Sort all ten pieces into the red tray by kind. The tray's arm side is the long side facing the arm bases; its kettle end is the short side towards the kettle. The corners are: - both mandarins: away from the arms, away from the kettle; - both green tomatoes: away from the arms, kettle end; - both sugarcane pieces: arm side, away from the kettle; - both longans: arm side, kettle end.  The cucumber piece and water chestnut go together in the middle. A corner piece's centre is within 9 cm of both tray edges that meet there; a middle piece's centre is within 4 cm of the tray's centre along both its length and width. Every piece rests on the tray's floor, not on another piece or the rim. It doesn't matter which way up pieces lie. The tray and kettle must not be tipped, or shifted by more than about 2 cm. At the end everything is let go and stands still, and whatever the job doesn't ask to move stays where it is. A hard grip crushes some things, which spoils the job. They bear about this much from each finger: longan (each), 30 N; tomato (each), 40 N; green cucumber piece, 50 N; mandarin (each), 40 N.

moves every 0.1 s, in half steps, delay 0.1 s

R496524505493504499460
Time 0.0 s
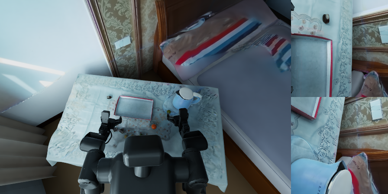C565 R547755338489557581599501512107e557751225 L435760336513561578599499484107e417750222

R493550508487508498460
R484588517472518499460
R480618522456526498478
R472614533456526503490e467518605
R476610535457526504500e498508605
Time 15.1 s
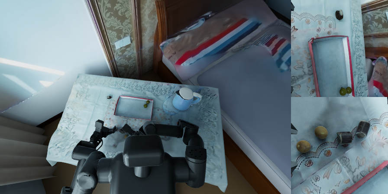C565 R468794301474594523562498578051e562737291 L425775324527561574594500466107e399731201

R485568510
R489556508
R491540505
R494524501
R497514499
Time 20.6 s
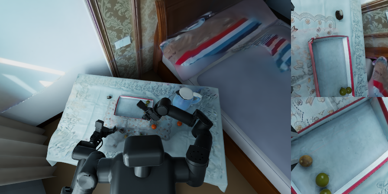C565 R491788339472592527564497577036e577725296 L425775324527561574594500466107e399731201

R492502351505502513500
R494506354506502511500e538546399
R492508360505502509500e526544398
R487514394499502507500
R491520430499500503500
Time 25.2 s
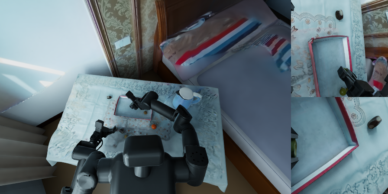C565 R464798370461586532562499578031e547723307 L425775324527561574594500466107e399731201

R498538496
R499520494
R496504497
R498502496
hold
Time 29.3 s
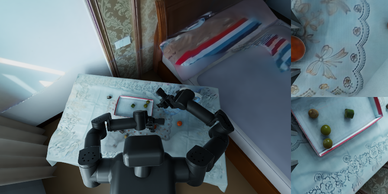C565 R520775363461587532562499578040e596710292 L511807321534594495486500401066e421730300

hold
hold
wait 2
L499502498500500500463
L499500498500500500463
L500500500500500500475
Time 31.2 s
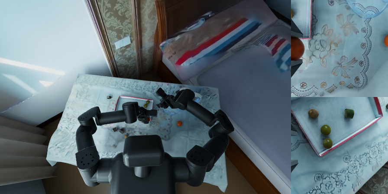C565 R520775363461587532562499578040e596710292 L494787333535594494485499401036e406717305

L374500595
L375498594
L375498592
L375498592
L375508592
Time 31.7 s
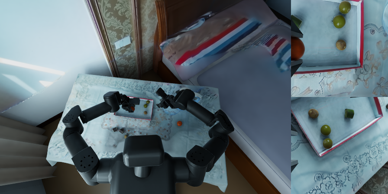C565 R520775363461587532562499578040e596710292 L464787356535594494484500401036e391708301

L375516592
L405552568
L439584548
L476586515e549548508
L489570501e539542502
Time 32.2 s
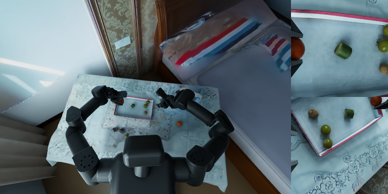C565 R520775363461587532562499578040e596710292 L441798373534594496485501401036e395710303

L504538498
L502518499
L502504504
hold
hold
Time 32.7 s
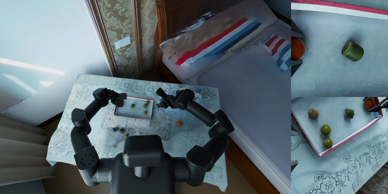C565 R520775363461587532562499578040e596710292 L440806373534594495486500401036e400715303

hold
hold
L500498500500500500516
L500500500500500500516
L500500500500500500511
hold
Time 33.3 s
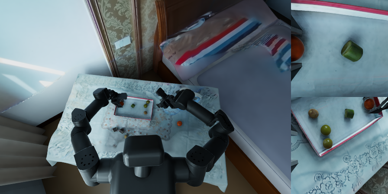C565 R520775363461587532562499578040e596710292 L440806373534594495486500401049e400715303

hold
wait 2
L500472500
L499444498
L499416469502508499500
L499408433502514499500
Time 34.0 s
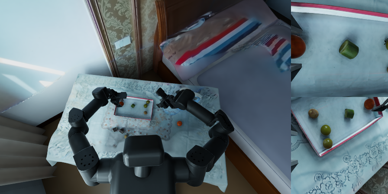C565 R520775363461587532562499578040e596710292 L440799371534594494485500401050e394712301

L497438391502522499500
L499470365502526499500
L497494351497528499500
L496498349497530499500
L497502355498528501500e451490424
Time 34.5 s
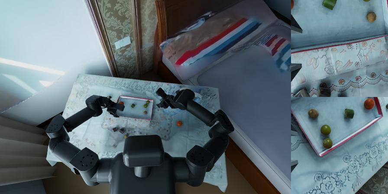C565 R520775363461587532562499578040e596710292 L439788342532594489465501406050e374704285

L498504359498526501500e459490426
L505512393497516499500
L506518429497508499500
L502512465
L498504488
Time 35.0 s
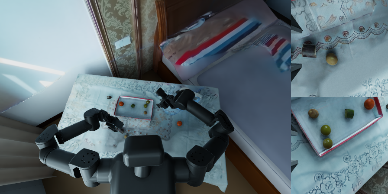C565 R520775363461587532562499578040e596710292 L439790316530594483450500413050e367702273

hold
hold
L511518508500512500509
L524536515500524500510
L530558505500522500507
L524570494500514500500
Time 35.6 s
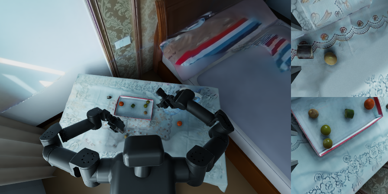C565 R520775363461587532562499578040e596710292 L442795317528594480441501419059e369705276

L517560485497506499500
L511542487
L507524492
L505514493
L503506496
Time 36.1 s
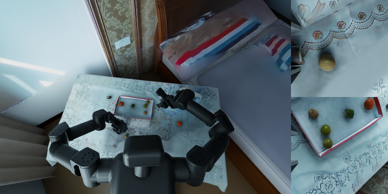C565 R520775363461587532562499578040e596710292 L445806315528594479438500421060e374711279

hold
hold
hold
L500502500500502500464
L500502500500502500464
L500500500500500500475
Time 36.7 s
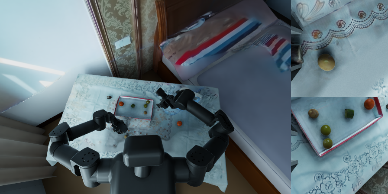C565 R520775363461587532562499578040e596710292 L446807315527594479438500422032e374712279

L500500500500500500492
L500500500500500500493
L500500500500500500493
L500500500500500500493
L500476500
L500452500
L499422521
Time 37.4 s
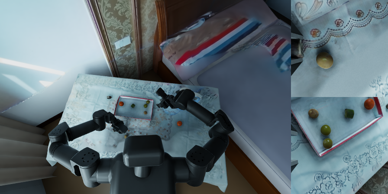C565 R520775363461587532562499578040e596710292 L446804314527594478438499422031e374711280

L500402534
L498420578
L496448613
L495476633
L495490638
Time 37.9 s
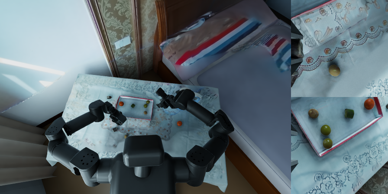C565 R520775363461587532562499578040e596710292 L445788330527594477437499422031e376707285

L495512633e573530566
L495526629e590534568
L497558585
L496580549
L496574518
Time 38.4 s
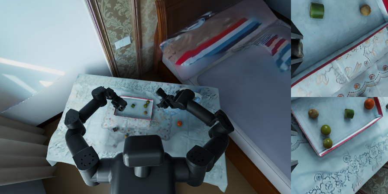C565 R520775363461587532562499578040e596710292 L444795358528594479437501422031e394713300

L496558502
L497534499
L499518498
L500506500
hold
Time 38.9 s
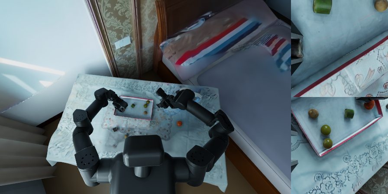C565 R520775363461587532562499578040e596710292 L444805360527594479438500422031e402717303

hold
hold
L502500499500500500514
L500500500500500500510
L500500500500500500507
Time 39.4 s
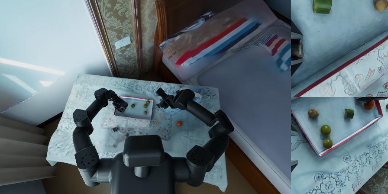C565 R520775363461587532562499578040e596710292 L444805360527594479438500422040e402717303

hold
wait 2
L499476498
L499452498
L489426479502482499500
L481412458502464499500
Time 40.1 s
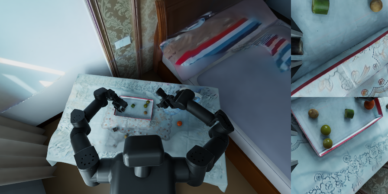C565 R520775363461587532562499578040e596710292 L443800358527594479440500420040e396715300

L469436428500450500500
L470466412502442499500
L468488404499442498500
L468492408497440499500
L466494414498438501500
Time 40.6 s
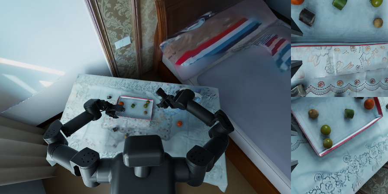C565 R520775363461587532562499578040e596710292 L436789341534594496487501401040e371706278

L465496412500440500500
L465500408498442501500
L461502403498444501500
L471508427498460501500
L479516448496476502500
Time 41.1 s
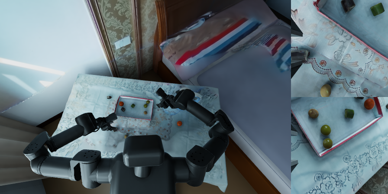C565 R520775363461587532562499578040e596710292 L427789319532594515541501409040e361696260

L493510474499490498500
L496502488
L496500497
hold
hold
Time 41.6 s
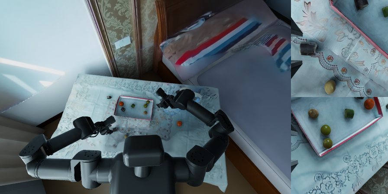C565 R520775363461587532562499578040e596710292 L425790315531594517547500412040e361694257

hold
L506522503498502501517
L513542507498504501517
L522560507500502500511
L523568509
L520556503
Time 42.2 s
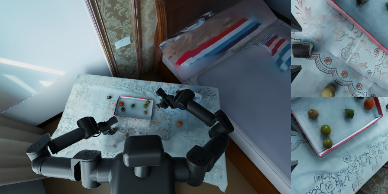C565 R520775363461587532562499578040e596710292 L428799316530594517546501411056e362700260

L513540502
L508524503
L505514502
L504504503
L501502502
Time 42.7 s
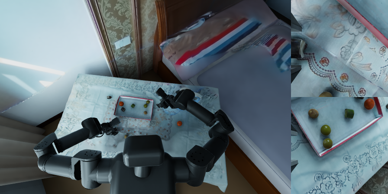C565 R520775363461587532562499578040e596710292 L430807317531594516546500411056e365706262

hold
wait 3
L502500499500502500464
L502500499500502500464
L501498502500500500475
L501498502500500500491
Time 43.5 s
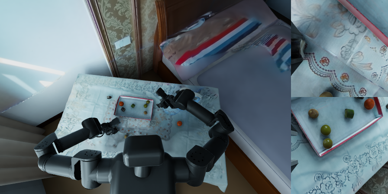C565 R520775363461587532562499578040e596710292 L431807317531594516546500411030e365705262

L501498502500500500491
L499500503500500500491
L500474500
L500450500
L502418521503484501490
L508400537501468502490
L516422566503452501490
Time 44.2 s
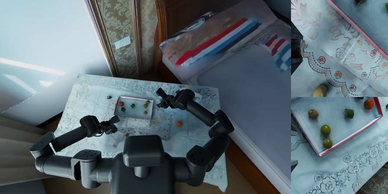C565 R520775363461587532562499578040e596710292 L431796318529594517554499416030e364703263

L523452587504440500490
L525478591502438499490
L525492591502436499490
L527512590501436497490e559580535
L528528589501436497490e569584532
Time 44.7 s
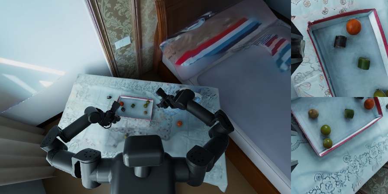C565 R520775363461587532562499578040e596710292 L437787340514594532590502457030e372713273

L523562562498452496490
L516588539496472497490
L505582513497488499490
L503562496
L499536494
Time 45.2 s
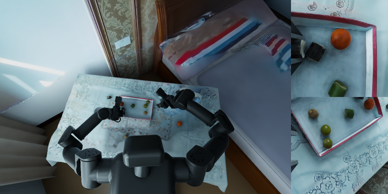C565 R520775363461587532562499578040e596710292 L441803353505594535599500485030e384727278

L502520495
L501508497
L499504498
L499504498
hold
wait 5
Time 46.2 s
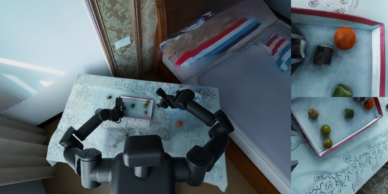C565 R520775363461587532562499578040e596710292 L441806352505594534599500485030e385728277

L500500500500500500514
L500500500500500500510
L500500500500500500507
hold
hold
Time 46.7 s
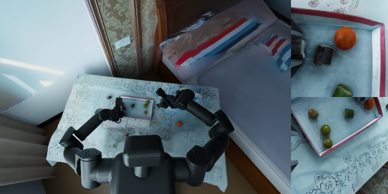C565 R520775363461587532562499578040e596710292 L441806352505594534599500485039e385728277

hold
L500470500
L498440501
L469416536503496501500
L442410566503492501500
L411436598503488501500
L396466613503486501500
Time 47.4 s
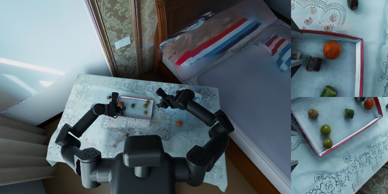C565 R520775363461587532562499578040e596710292 L432790362504594534599499489039e383722283

L395484614501486502500
L402490610501486502500
L430500582501490502500e535482549
L456506554501494502500e530490536
L483506524
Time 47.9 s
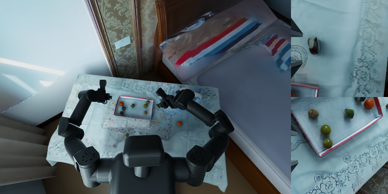C565 R520775363461587532562499578040e596710292 L411790384500594534600501498039e388716294

L493498508
hold
hold
hold
hold
hold
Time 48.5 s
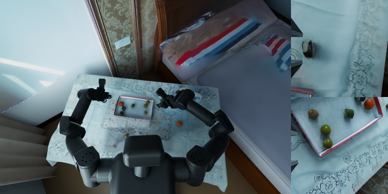C565 R520775363461587532562499578040e596710292 L410790386500594535600501499039e390716296

hold
L503520510500486500528
L503540519500474500528
L507560521498478496518
L502568521499486498505
L498552517500492500500
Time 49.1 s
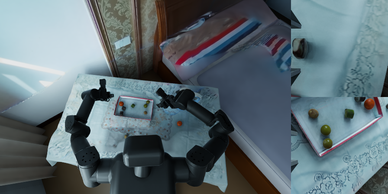C565 R520775363461587532562499578040e596710292 L410799390495594534599500513066e396718299

L499536512
L496520509
L498512505
L497504504
hold
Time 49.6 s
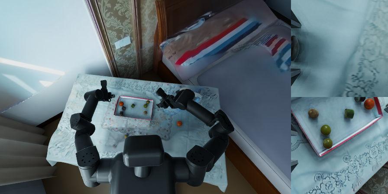C565 R520775363461587532562499578040e596710292 L410806392495594534599500515066e402719302

hold
hold
L499498503500500500464
L501498502500500500464
L500500500500500500475
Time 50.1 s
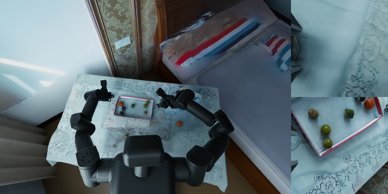C565 R520775363461587532562499578040e596710292 L410806392495594534599500515041e402719302

L500502500500500500490
L499502498500500500490
L499500498500500500490
L500474500
L497448499
L517418493502498499490
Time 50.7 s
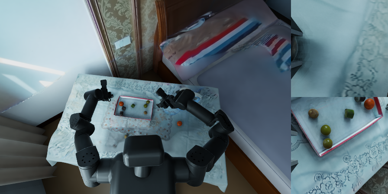C565 R520775363461587532562499578040e596710292 L410801392494594533599500515041e401720301

L536402483502496499490
L580430463502494499490
L607464446502490499490
L629494432500490496490
L629502432500488496490e548576457
